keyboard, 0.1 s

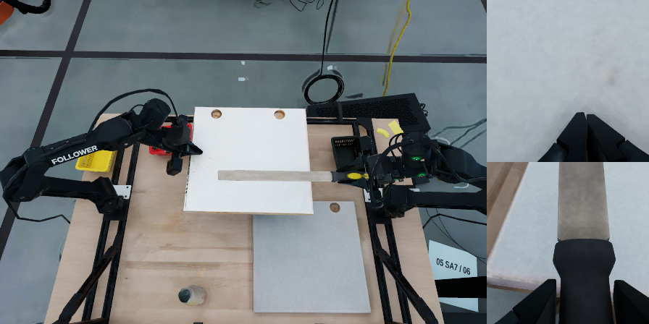R 260 727 284, -89 46 1, -7 -14 99, 26. L -138 807 396, 77 64 0, 0 0 -100, 0. Camera 1025, 0 91 41, 100 0 0

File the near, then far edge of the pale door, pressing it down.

R> a5 r2 w8 k1 e4 x26
